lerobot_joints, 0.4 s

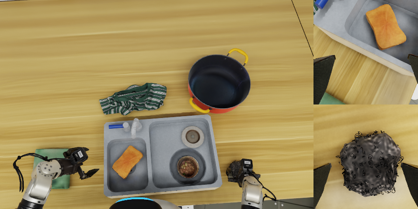R joints 22 -45 -21 -3 37 55 16, 180 -365 42, 49 -6 -87, -16 -99 -2, 79. L joints 20 82 18 -29 -47 38 -53, 220 188 194, 32 -58 -75, -87 -49 1, 78. Camera 30 -37 1081, 40 -1 -92, -5 -100 -1
{"right_j1.pos": 22.4, "right_j2.pos": -45.0, "right_j3.pos": -21.5, "right_j4.pos": -3.0, "right_j5.pos": 37.0, "right_j6.pos": 54.7, "right_j7.pos": 16.5, "right_grip.pos": 99, "left_j1.pos": 19.6, "left_j2.pos": 82.1, "left_j3.pos": 18.5, "left_j4.pos": -28.8, "left_j5.pos": -46.5, "left_j6.pos": 38.3, "left_j7.pos": -53.3, "left_grip.pos": 97}

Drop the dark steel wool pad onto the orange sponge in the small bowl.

{"right_j1.pos": 19.6, "right_j2.pos": -42.6, "right_j3.pos": -16.4, "right_j4.pos": 5.0, "right_j5.pos": 32.8, "right_j6.pos": 46.9, "right_j7.pos": 17.0, "right_grip.pos": 100, "left_j1.pos": 19.6, "left_j2.pos": 82.1, "left_j3.pos": 18.5, "left_j4.pos": -28.8, "left_j5.pos": -46.5, "left_j6.pos": 38.3, "left_j7.pos": -53.3, "left_grip.pos": 99}
